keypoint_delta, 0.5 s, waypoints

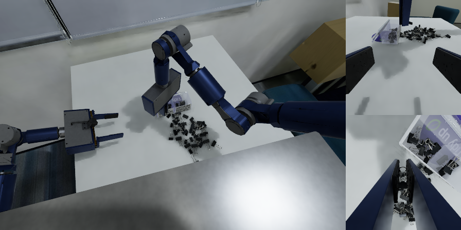R -40 572 369, -3 100 4, 59 -1 80, 8. L -219 570 302, 87 35 34, 36 0 -93, 86. Base. Head -14 58. Camera 655, 0 85 52, 100 0 0

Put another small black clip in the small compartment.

R498499521492499524493499504 L500500500500500500499501500 B500500500 E500499
